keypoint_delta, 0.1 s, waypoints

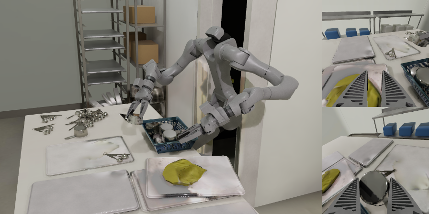R -145 641 1610, -31 58 -76, -81 25 52, 82. L 101 654 1353, -84 53 -3, -3 0 100, 39. Camera 830, 0 34 94, 100 0 0

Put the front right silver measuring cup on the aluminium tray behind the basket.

R479508495466506518529484475 L500500500499499503500500494
